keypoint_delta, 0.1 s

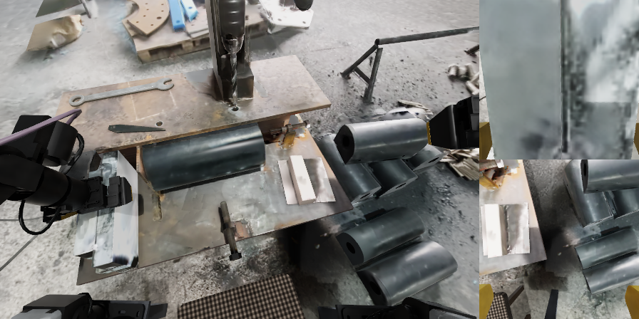R 353 251 209, -2 89 46, 100 1 1, 94. L -318 438 173, -7 97 21, 96 1 27, 94. Camera 551, -1 84 55, 100 1 0

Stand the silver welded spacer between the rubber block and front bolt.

L500500500461500489538500511
